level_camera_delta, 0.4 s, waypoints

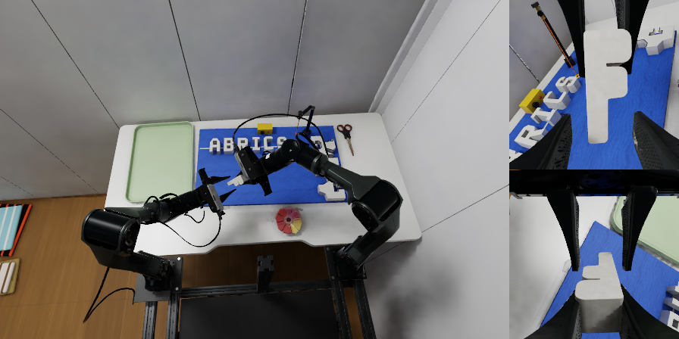R -41 836 414, -67 74 -5, -44 -35 83, 22. L -81 863 408, 81 27 52, 42 35 -84, 42. Camera 1057, 0 88 47, 100 0 0

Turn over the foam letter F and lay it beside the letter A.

R500500500500500500482 L503499506501498500493
